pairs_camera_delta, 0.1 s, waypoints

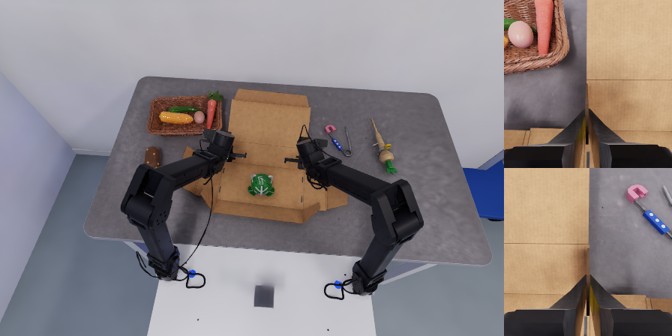R 202 -34 1050, 5 -20 98, 99 11 -3, 2. L -102 -68 1060, 5 -26 96, 99 11 -2, 3. Camera 957, 2 -50 -86

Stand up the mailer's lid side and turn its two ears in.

R: position x=+5 y=+17 z=-9 rotation rx=+13.0 ry=+3.5 rz=+1.1 grip=-2 | L: position x=+6 y=+12 z=-6 rotation rx=+12.1 ry=+3.9 rz=+0.8 grip=-3
